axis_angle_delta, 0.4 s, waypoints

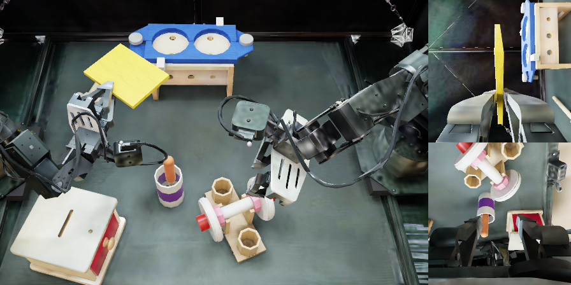R -166 -97 240, 10 48 -87, -96 28 4, 44. L 29 166 244, 94 -35 0, 0 1 -100, 8. Camera -500 -11 857, 55 -3 -84, -2 -100 2

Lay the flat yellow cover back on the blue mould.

right position: 1.9 -5.0 -1.0; rotation: -0.79 -0.60 0.12 2.6; gripper: 4.5
left position: 3.9 -4.1 1.0; rotation: -0.11 0.01 0.99 9.1; gripper: 0.0
